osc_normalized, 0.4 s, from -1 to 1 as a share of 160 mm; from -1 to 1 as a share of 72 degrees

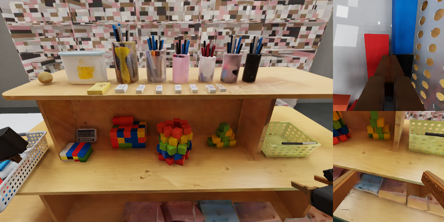R 437 -376 111, 85 24 -47, 26 -96 0, 72. L 574 573 34, 23 -23 -95, 20 -94 28, 0. Base. Camera 132 -3 482, 89 3 -45, 3 -100 -1

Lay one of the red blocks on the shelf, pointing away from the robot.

[0.000, 0.000, 0.000, 0.000, 0.000, 0.000, -1.00, 0.006, 0.162, 0.002, 0.001, -0.001, 0.000, 1.00, 0.000, 0.000, 0.000]
